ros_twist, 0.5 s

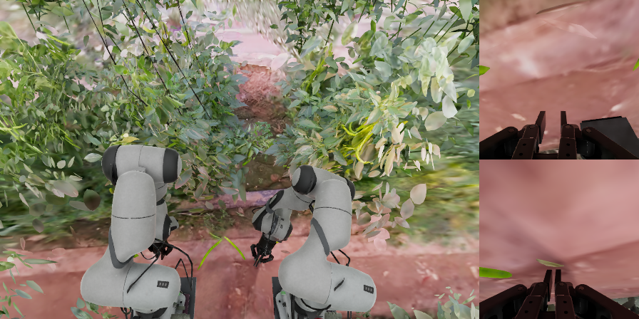R 199 -128 15, -60 38 -71, -53 -85 0, 7. L 210 337 145, -40 9 -91, -22 -98 0, 23. Camera -126 -11 1509, 54 -2 -84, -1 -100 2

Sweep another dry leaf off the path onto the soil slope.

right_twist: {linear: {x: 0.023, y: -0.014, z: 0.000}, angular: {x: 0.00, y: 0.00, z: 0.00}}
right_gripper: {position: 0.008}
left_twist: {linear: {x: 0.000, y: 0.000, z: 0.000}, angular: {x: 0.00, y: 0.00, z: 0.00}}
left_gripper: {position: 0.022}
